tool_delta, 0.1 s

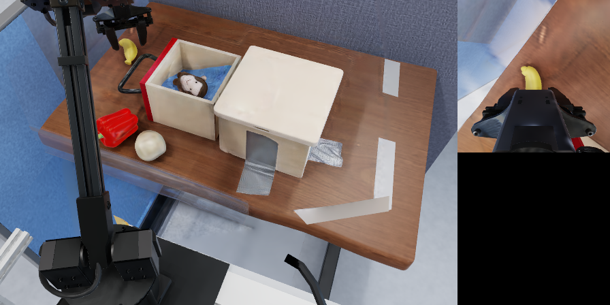R -185 480 602, -1 100 -1, 95 1 30, 42. Camera 520, 0 81 58, 100 0 0

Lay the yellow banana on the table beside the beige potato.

R499503517500498498501
